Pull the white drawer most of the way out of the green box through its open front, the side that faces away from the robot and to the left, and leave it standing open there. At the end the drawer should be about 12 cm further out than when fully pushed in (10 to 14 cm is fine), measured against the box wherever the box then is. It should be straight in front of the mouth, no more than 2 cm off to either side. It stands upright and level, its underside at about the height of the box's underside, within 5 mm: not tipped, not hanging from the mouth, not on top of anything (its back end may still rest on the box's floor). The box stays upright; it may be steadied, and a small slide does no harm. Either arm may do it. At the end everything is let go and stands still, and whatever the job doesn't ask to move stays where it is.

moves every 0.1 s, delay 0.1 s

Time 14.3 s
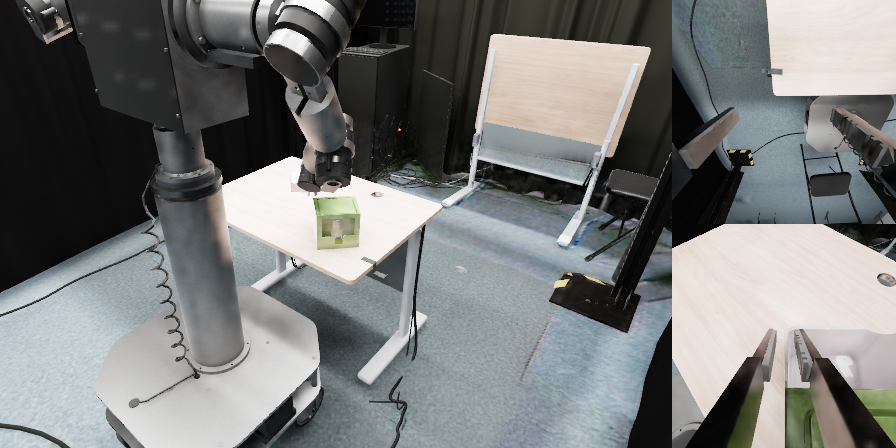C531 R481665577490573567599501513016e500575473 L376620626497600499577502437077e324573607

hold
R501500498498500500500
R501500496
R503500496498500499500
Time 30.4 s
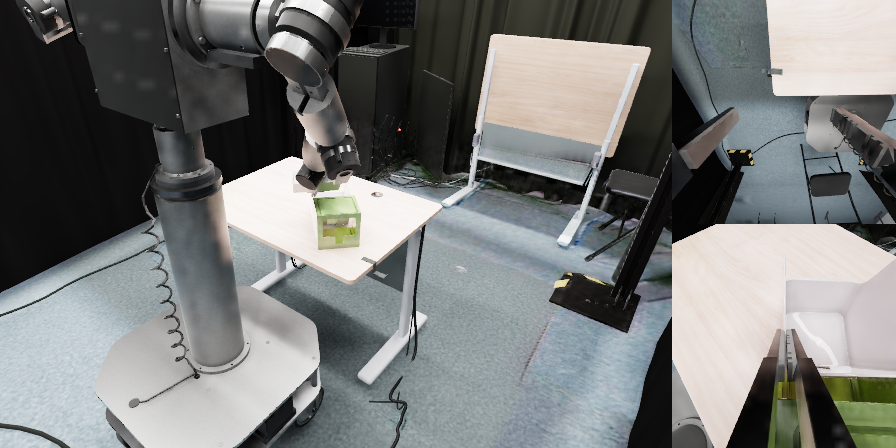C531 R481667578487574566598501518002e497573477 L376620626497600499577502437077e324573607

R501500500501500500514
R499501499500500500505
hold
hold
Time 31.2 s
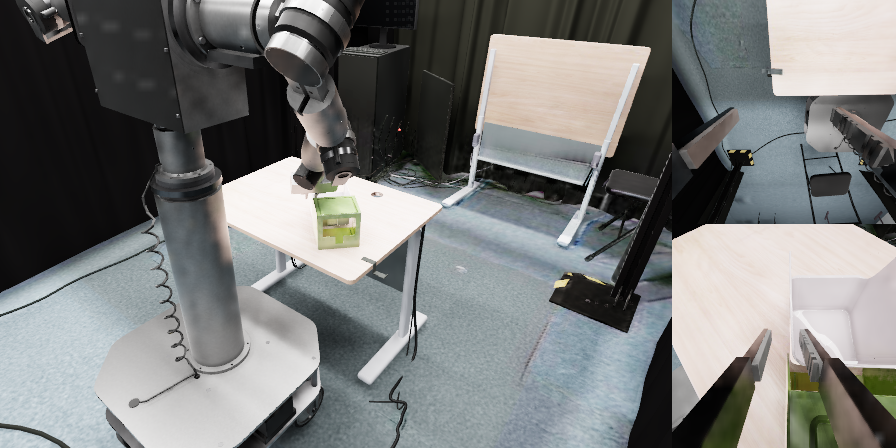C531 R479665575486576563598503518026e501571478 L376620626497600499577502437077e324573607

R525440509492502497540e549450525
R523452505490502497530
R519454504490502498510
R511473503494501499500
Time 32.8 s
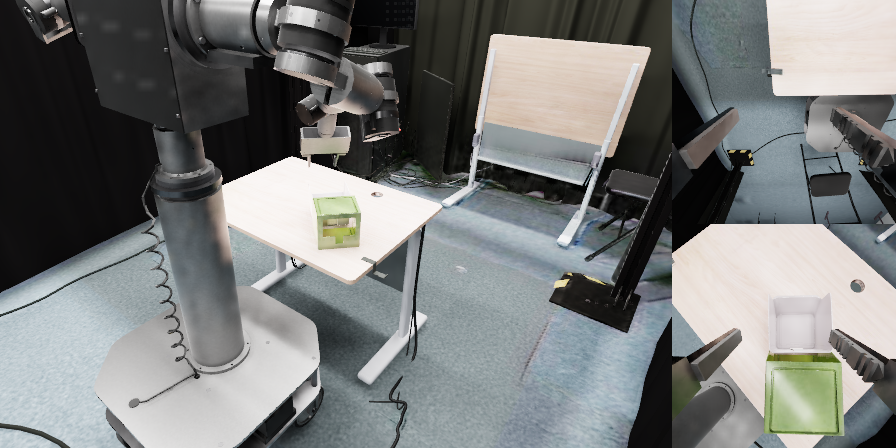C531 R489639578491586550599501516077e521551486 L376620626497600499577502437077e324573607

hold
hold
hold
hold
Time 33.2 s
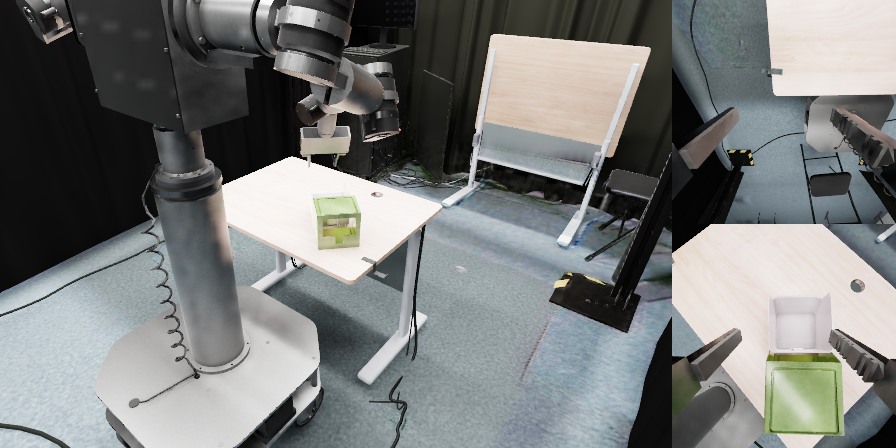C531 R489639578491586550599501516077e521551486 L376620626497600499577502437077e324573607

hold
hold
hold
hold
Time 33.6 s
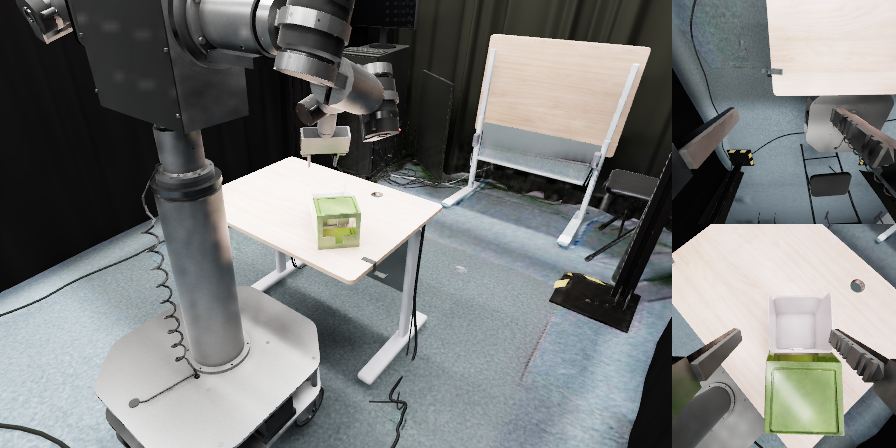C531 R489639578491586550599501516077e521551486 L376620626497600499577502437077e324573607

done
